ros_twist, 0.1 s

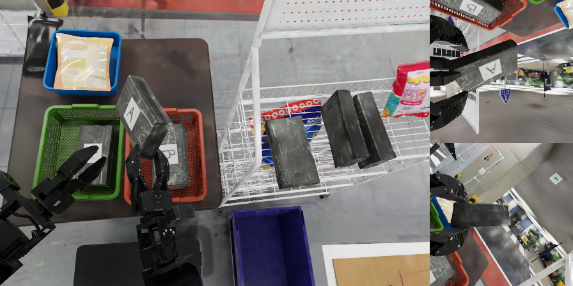R 393 -117 188, 99 13 -5, 7 -80 -59, 48. L 381 -14 200, 73 -68 -9, 5 -8 100, 78. Camera 171 -218 867, 32 -10 -94, -5 -99 9

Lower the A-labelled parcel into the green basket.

right_twist: {linear: {x: 0.000, y: 0.005, z: -0.015}, angular: {x: 1.87, y: 0.26, z: -0.07}}
right_gripper: {position: 0.003}
left_twist: {linear: {x: 0.000, y: 0.000, z: 0.000}, angular: {x: 0.00, y: 0.00, z: 0.00}}
left_gripper: {position: 0.079}
